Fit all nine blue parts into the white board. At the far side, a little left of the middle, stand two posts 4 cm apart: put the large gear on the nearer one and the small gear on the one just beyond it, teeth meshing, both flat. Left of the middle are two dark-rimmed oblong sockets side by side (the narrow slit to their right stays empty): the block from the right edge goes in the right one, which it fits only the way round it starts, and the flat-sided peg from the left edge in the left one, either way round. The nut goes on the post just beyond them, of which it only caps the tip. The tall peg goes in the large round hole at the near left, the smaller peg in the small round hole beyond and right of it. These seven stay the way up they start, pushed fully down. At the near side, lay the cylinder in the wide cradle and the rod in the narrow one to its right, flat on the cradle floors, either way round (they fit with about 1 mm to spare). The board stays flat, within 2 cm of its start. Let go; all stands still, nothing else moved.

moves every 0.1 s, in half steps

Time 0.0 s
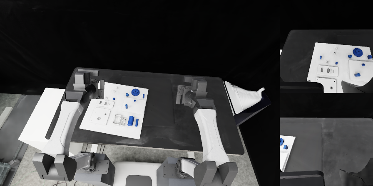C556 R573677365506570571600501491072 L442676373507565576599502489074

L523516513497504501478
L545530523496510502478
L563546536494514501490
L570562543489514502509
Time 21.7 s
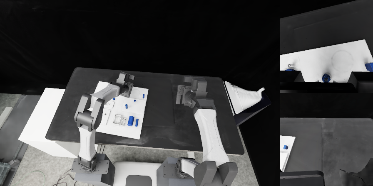C556 R573677365506570571600501491072 L481723403524579557592501460033

L502498511
L502498511
L502500508
L499500504
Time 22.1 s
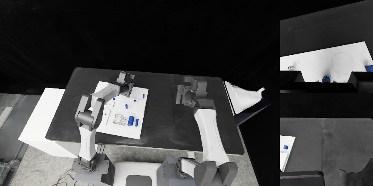C556 R573677365506570571600501491072 L482723404524578557592501460033

hold
hold
hold
L498500499499500497467
L498500499499500497467
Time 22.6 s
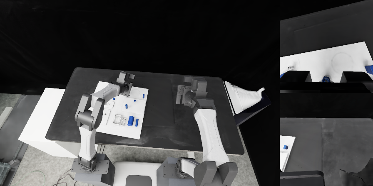C556 R573677365506570571600501491072 L481723404524578557592501460015

L498500499500500500481
L500502500500500500488
L501502498500500500488
L501502498500500500488
L501484498
L499468497
L499446497
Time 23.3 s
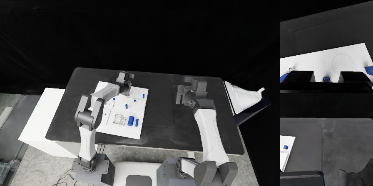C556 R573677365506570571600501491072 L482721405525578558592501460012

L499426494
L478430504497494501490
L455440513496490502490
L430460525493484503490
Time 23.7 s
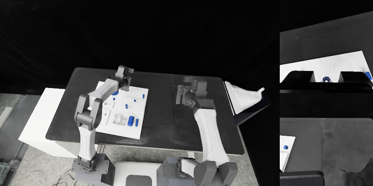C556 R573677365506570571600501491072 L479712410524576561593501463012

L418478531493480503490
L421496531491480503490
L435518521486484503490
L450526512485486504490
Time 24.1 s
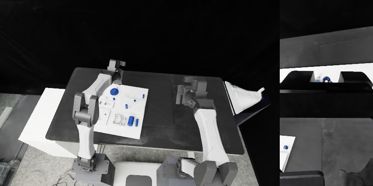C556 R573677365506570571600501491072 L467709419517575564596501473012

L461524505486488503490
L471516500489490502490
L478516497490492500490
L485520494492494502490
